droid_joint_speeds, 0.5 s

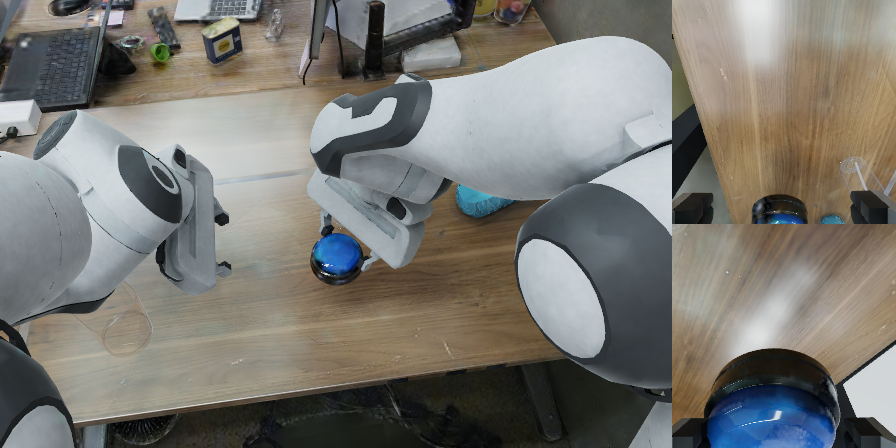R joints 18 13 -3 -129 37 125 88, 463 -57 163, -28 42 -86, -81 -58 -2, 72. L joints 9 -2 -17 -141 -44 135 -20, 462 127 216, 1 -48 -87, 100 0 1, 76. Camera 5 27 880, 57 -9 -82, -15 -99 0

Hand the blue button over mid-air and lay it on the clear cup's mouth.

[0.14, -0.11, 0.08, -0.06, 0.26, 0.34, 0.61, 0.14, -0.02, 0.01, -0.01, 0.01, -0.01, 0.01, -0.03, 0.00]
